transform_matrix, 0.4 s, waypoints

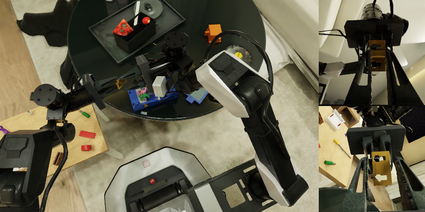R 435 -39 229, -1 100 -1, 51 1 86, 30. L 448 -18 223, 3 -100 4, 48 5 88, 18. Camera 157 -33 742, 31 -13 -94, -39 -92 0
right matrix: -0.861 0.509 -0.013 0.435 -0.007 0.014 1.000 -0.039 0.509 0.861 -0.009 0.229; gripper: 0.030
left matrix: 0.876 0.481 0.030 0.448 0.005 0.053 -0.999 -0.018 -0.482 0.875 0.044 0.223; gripper: 0.018

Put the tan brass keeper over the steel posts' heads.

right matrix: -0.864 0.504 -0.003 0.436 0.002 0.009 1.000 -0.066 0.504 0.864 -0.009 0.232
left gripper: 0.004
